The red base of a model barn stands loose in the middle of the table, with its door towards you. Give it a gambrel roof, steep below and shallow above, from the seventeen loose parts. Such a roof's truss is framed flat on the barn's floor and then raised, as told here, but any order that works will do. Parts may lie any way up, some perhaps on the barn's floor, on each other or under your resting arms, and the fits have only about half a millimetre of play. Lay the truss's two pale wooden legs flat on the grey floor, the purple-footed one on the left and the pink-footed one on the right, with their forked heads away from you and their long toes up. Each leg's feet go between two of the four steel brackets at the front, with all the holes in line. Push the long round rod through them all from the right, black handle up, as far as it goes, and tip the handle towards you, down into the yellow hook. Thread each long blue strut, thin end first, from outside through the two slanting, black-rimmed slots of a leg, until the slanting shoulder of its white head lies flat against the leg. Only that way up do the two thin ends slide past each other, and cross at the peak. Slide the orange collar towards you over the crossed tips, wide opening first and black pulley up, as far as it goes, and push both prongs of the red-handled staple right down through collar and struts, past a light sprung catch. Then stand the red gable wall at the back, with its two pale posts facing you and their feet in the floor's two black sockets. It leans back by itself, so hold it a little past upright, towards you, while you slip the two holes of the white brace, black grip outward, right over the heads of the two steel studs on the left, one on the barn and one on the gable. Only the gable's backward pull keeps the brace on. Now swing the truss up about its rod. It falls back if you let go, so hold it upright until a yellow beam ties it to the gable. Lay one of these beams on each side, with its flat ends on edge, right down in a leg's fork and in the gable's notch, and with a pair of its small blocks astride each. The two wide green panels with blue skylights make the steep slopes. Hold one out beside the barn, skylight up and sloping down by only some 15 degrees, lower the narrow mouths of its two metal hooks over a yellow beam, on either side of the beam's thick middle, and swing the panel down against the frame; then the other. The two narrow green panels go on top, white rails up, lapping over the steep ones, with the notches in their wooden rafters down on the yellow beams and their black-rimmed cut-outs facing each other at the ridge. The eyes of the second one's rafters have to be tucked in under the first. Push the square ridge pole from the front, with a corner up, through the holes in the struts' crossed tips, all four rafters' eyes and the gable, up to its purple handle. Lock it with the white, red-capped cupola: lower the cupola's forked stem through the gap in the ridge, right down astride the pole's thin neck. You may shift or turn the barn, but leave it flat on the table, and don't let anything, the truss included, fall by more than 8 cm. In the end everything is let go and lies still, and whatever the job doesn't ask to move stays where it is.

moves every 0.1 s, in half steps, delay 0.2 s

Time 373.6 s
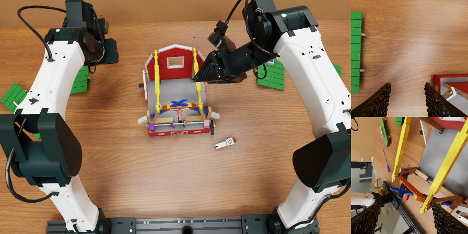C569 R516634325426566492561572532060 L445661362509588547599487505041

L454514528505508498500
L455516526505508498500
L451514530508508496500
L440520532510508495500
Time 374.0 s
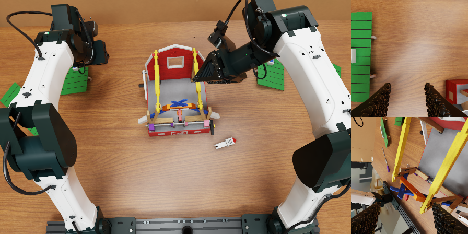C569 R516634325426566492561572532060 L436667364510588546599486506041

L451514525508508496500
L451516519507508498500
L450514523510508497500
L441520524510508497500
